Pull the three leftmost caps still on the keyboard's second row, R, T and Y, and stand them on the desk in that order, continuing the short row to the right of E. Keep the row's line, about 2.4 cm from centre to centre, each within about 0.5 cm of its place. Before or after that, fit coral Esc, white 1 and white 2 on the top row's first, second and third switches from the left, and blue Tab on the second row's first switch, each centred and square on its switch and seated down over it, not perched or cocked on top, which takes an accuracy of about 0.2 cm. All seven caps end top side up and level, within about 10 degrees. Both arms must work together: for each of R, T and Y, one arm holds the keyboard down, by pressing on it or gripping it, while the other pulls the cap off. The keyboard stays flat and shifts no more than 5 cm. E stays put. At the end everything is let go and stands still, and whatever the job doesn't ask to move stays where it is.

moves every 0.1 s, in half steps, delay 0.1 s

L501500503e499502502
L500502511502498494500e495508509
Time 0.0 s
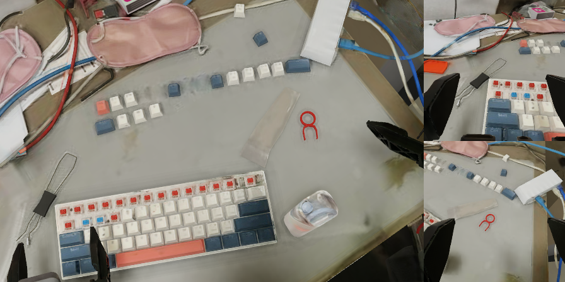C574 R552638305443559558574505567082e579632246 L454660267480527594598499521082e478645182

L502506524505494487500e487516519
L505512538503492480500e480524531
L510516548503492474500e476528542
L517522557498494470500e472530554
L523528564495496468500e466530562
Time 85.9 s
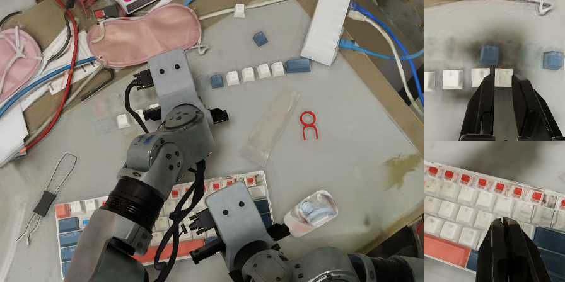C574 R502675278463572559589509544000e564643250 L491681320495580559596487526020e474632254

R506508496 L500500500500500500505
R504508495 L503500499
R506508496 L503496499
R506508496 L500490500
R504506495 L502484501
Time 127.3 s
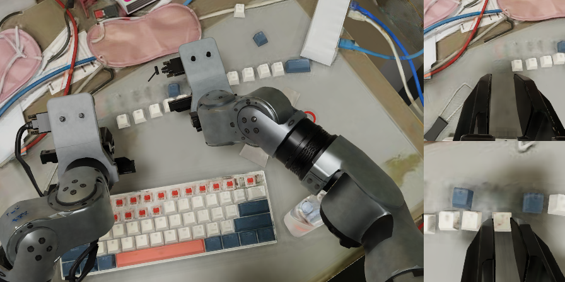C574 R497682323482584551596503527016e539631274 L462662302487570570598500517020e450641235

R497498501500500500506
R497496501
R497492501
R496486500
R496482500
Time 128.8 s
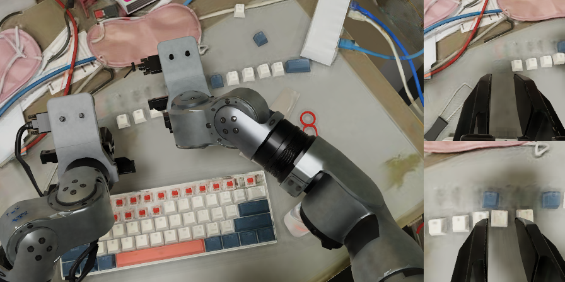C574 R490677320487584552598504519022e534631274 L462662302487570570598500517020e450641235

hold
R502498505
R500498504
R501498503
hold
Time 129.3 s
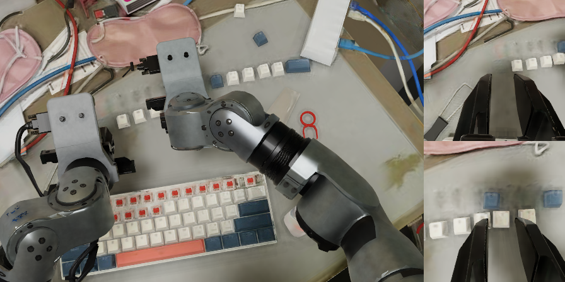C574 R490677320488584553598504517022e533631274 L462662302487570570598500517020e450641235

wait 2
R499508502500500500494
R501516503500500500494
R503520503
R502518501
R501512498
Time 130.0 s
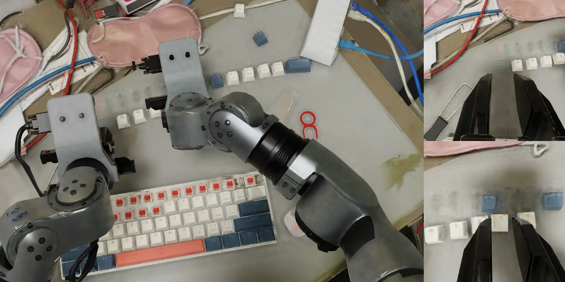C574 R490679321488584553598503517017e533631273 L462662302487570570598500517020e450641235

R499508497
R499506497
R501504498
hold
hold
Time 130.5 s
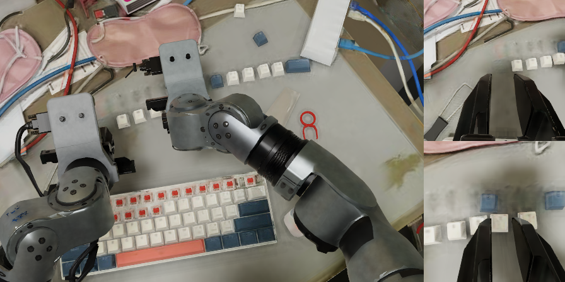C574 R490680321488584553598503517017e532631273 L462662302487570570598500517020e450641235

hold
R499502497
R499502497
R499506497
R499508497
R501510498
R503512499
R503510499
R503506499
R503504499
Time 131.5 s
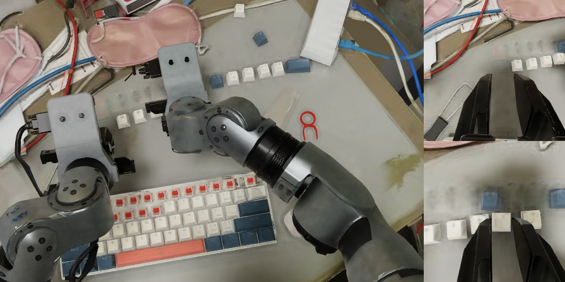C574 R490681321488584553598503518017e532631273 L462662302487570570598500517020e450641235

R501504498
hold
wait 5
R500500500500498500490
R500500500500498500490
R500500500500500500494
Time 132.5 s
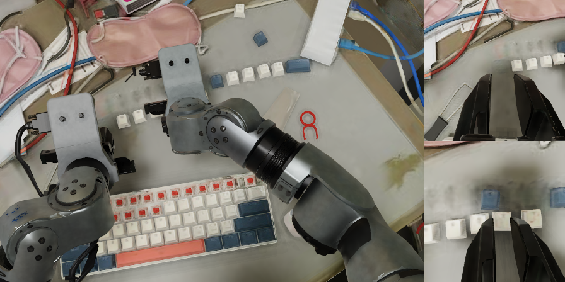C574 R490682320487584553598504518013e532632273 L462662302487570570598500517020e450641235

R502500501500500500494
R502500501500500500494
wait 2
R504498501
R504496501
R504496500500488500490
R503498499500478500490
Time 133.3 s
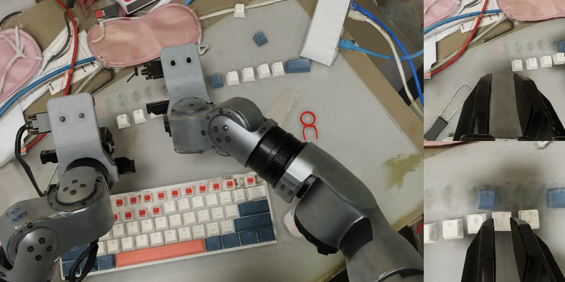C574 R491681321487584553598503519013e533632273 L462662302487570570598500517020e450641235

R501500498500482500490
R495502496500490500490
R494500498
hold
hold
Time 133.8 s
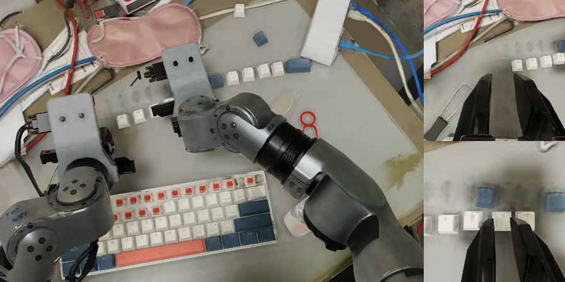C574 R491682321484584552596503526013e535631274 L462662302487570570598500517020e450641235

hold
R496500499
R494500498
R494500498
hold
R500498500500500500514
R502498501500500500506
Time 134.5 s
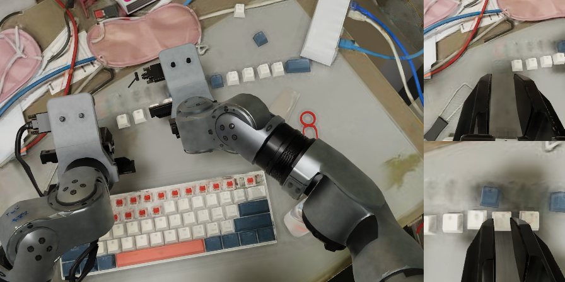C574 R490682320483584552596503527015e535631274 L462662302487570570598500517020e450641235

hold
R501496503
R501492503
R499486502
R497482501
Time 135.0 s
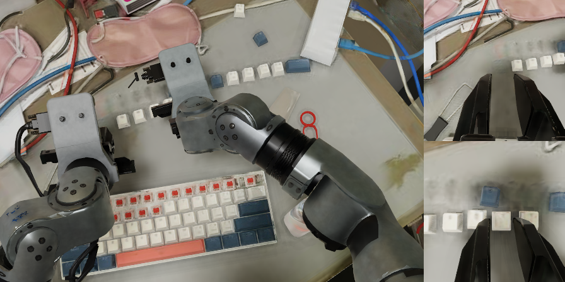C574 R491681320483584552596503528019e535631274 L462662302487570570598500517020e450641235

R496478500
R497474503
R497470503
R499466502
R501462498503500503500
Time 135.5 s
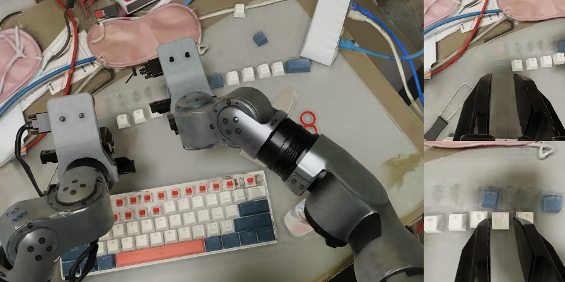C574 R491676320483584552596502527019e537631274 L462662302487570570598500517020e450641235

R512456491507500505500
R521450484509500505500
R526452475509500505500
R529454474507500505500
R525466479507500505500
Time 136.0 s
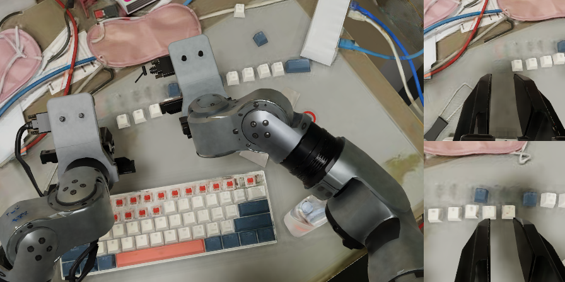C574 R496668317483581556596502527019e542633273 L462662302487570570598500517020e450641235

R521474484507500505500
R510486491
R503492497e501510492
R502496501
R504498501
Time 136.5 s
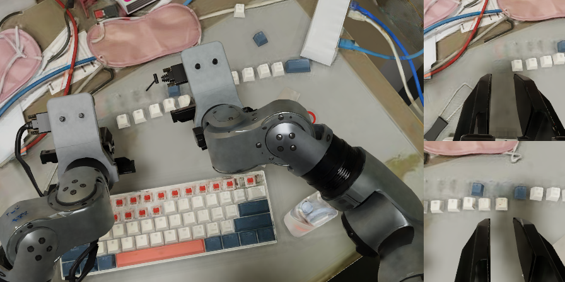C574 R498665315480579558596504528019e546635272 L462662302487570570598500517020e450641235

R506498502
hold
hold
hold
hold
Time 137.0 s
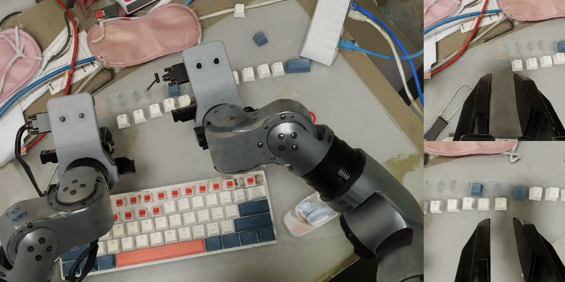C574 R498664315481579558596504527019e546635271 L462662302487570570598500517020e450641235

hold
hold
hold
hold
hold
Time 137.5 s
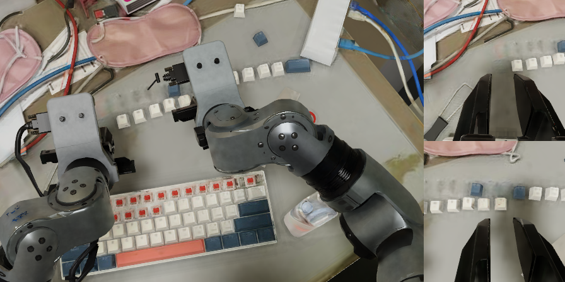C574 R498664315481579558596504527019e546635271 L462662302487570570598500517020e450641235

hold
hold
hold
hold
hold
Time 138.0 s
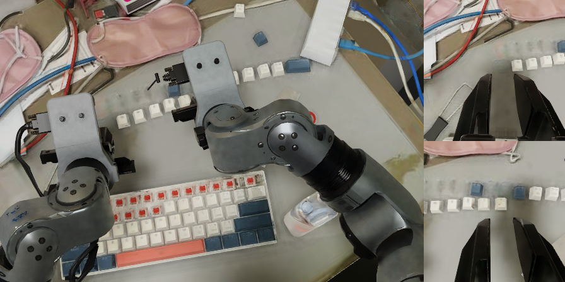C574 R498664315481579558596504527019e546635271 L462662302487570570598500517020e450641235

hold
hold
hold
hold
hold
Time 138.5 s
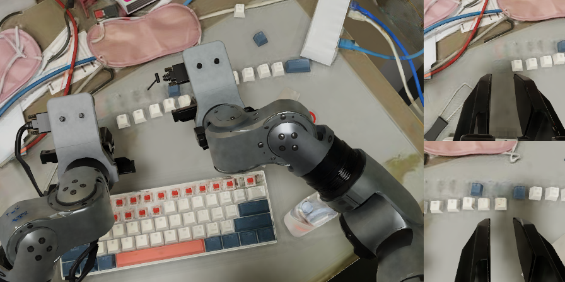C574 R498664315481579558596504527019e546635271 L462662302487570570598500517020e450641235

done
